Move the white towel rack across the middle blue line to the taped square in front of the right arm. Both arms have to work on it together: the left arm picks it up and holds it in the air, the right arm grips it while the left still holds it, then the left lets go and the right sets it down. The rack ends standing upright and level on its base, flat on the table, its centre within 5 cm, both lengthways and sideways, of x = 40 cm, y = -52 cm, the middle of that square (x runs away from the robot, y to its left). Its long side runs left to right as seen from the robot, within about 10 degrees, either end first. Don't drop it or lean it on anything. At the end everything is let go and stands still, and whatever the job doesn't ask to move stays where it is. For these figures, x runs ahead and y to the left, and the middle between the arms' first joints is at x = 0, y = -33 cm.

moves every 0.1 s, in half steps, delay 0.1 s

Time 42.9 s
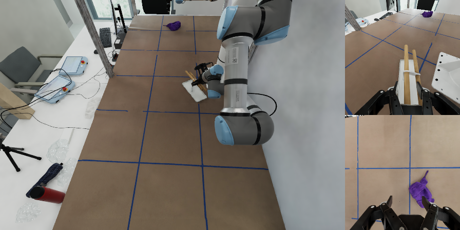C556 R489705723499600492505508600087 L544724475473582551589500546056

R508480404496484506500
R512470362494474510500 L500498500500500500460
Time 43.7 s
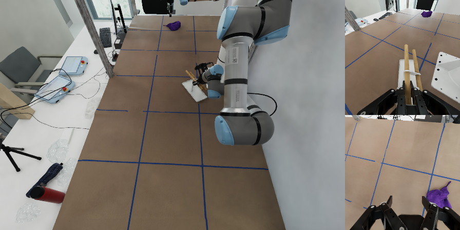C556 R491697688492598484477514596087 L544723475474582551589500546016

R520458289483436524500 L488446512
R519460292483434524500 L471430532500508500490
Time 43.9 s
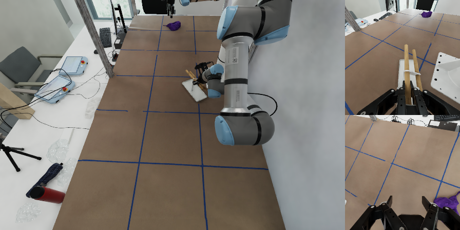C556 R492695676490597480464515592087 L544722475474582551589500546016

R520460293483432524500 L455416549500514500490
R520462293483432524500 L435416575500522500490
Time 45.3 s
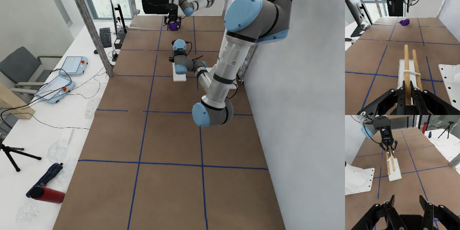C556 R500682586494584446402504519068 L508704515500582557600500500016

R516518298493474508500 L455500549500510500490
R513530328496486504500 L471500532500506500490
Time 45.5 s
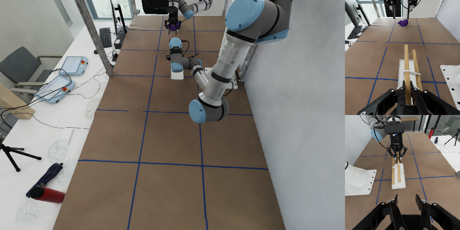C556 R500682573496583444401502510056 L504704519502582557600500497016

R509538357497492504500 L481500521
R508538395 L490498512
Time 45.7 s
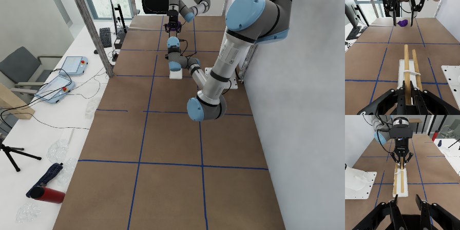C556 R501684562497582443400500506056 L502704521503582557600500495016

R505538424 L495498507
R504528453 L496498506
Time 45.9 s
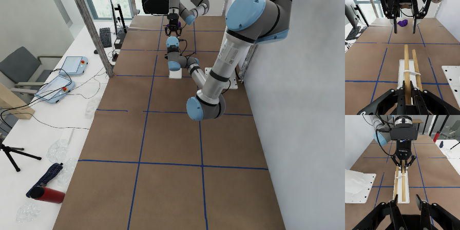C556 R502686555497582443400500505056 L502704521503582557600500495016

R502518472 L497498504
R502510486
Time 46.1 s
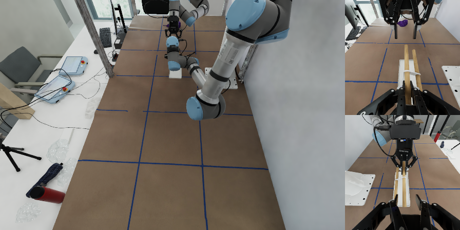C556 R502688552497582443400500505056 L501704522503582557600500495016

R501504493
R500502496
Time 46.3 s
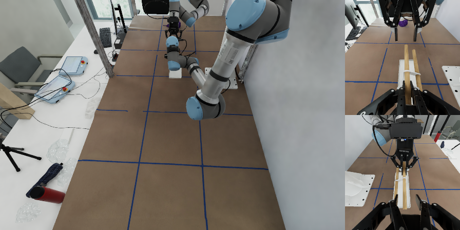C556 R502689551497582443400500505056 L501704522503582557600500495016

hold
hold
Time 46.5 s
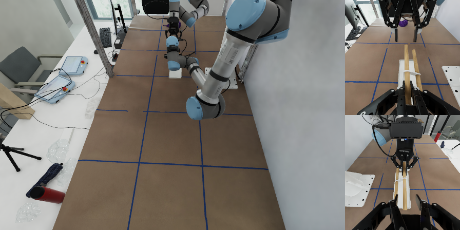C556 R502689551497582443400500505056 L501704522503582557600500495016

hold
hold
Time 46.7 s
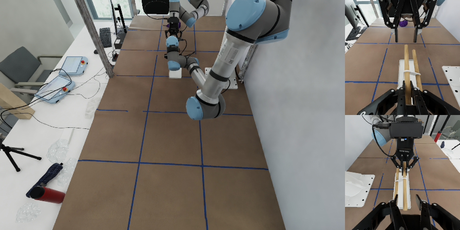C556 R502689550497582442400500505056 L501704522503582557600500495016

hold
R503506492
R503512483
R505528464
R505542448499498498500
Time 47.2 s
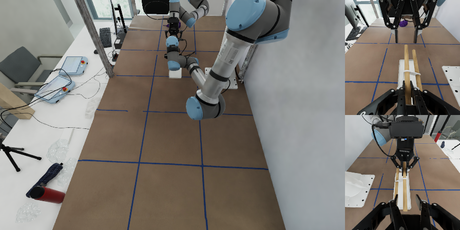C556 R502690549497582442400500505056 L501704522503582557600500495016

R505552442
R504558440
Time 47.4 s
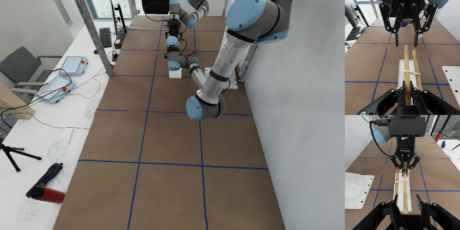C556 R502692547497582442400500505056 L501704522503582557600500495016

R501556448
R500552455
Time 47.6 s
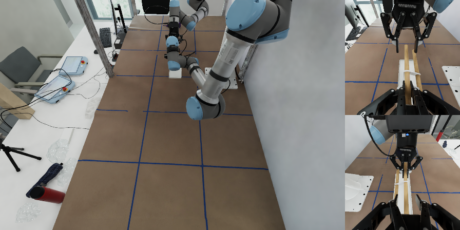C556 R502695543498582442400500504056 L501704522503582557600500495016

R499540467
R499532476
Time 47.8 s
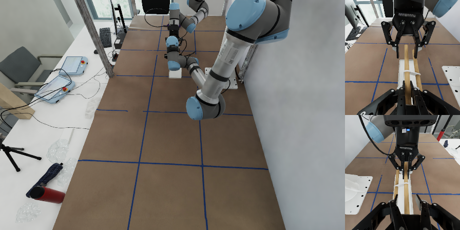C556 R502699540498582442400500504056 L501704522503582557600500495016

R499520485498500501460
R500512491498500501460
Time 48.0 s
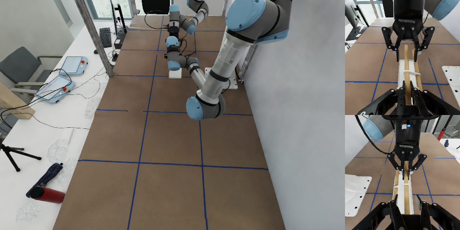C556 R502701539498582442400500504056 L501704522503582557600500495016

R500506496500500500460
hold
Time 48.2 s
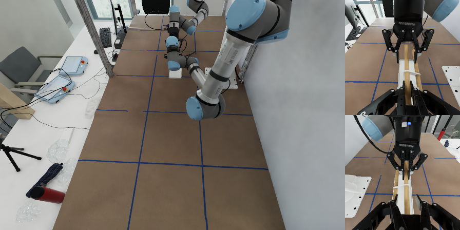C556 R502701538498581442400500504050 L501704522503582557600500495016

R500502500500500500460
R500500500500500500470
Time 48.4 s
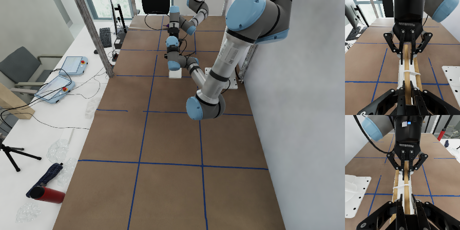C556 R502702538498581442400500504023 L501704522503582557600500495016

R500500500500500500483
R500500500500500500483
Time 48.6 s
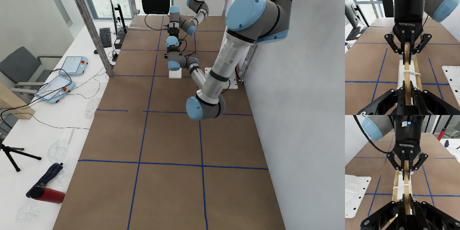C556 R502702538498581442400500504016 L501704522503582557600500495016

R500500500500500500484 L500500500500500500540
L500500500500500500540
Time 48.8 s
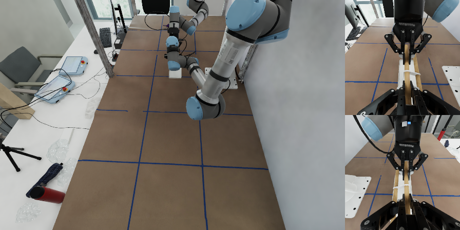C556 R502702538498581442400500504016 L501704522503582557600500495016

L500500500500500500540
L500500500500500500540
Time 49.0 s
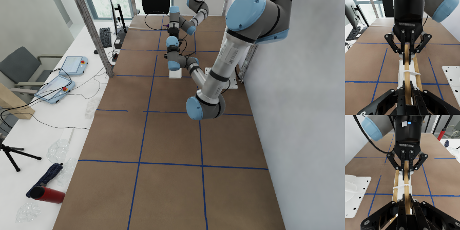C556 R502702538498581442400500504016 L501704522503582557600500495022

L501492493500500500540
L501482488500500500540
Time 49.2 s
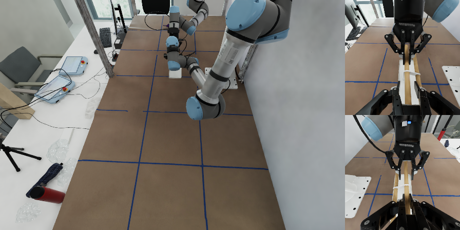C556 R502702538498581442400500504016 L501704522503582557600500495050

R500500509 L499458471500500500531
R500500518 L496438455500500500531
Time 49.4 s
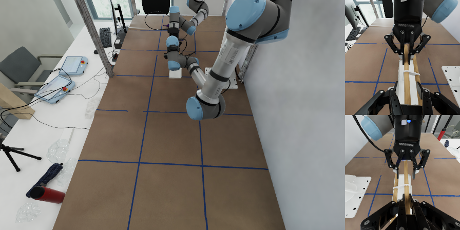C556 R502702538498581442400500504016 L501703522503582557600500495062

R502500539 L495410436500500500519
R503498559 L493388419
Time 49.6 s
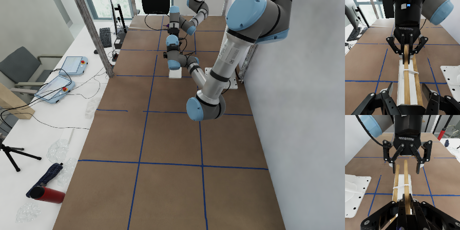C556 R503702539498581442400500504016 L501699519503582557600500495085

R502500589 L495372409
R502502613499500498490 L494364402
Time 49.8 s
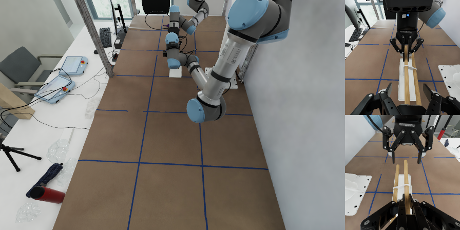C556 R503702542498581442400501504016 L501693515503582557600500495087

R503508637 L496374411
R503514655501502497490 L496386419
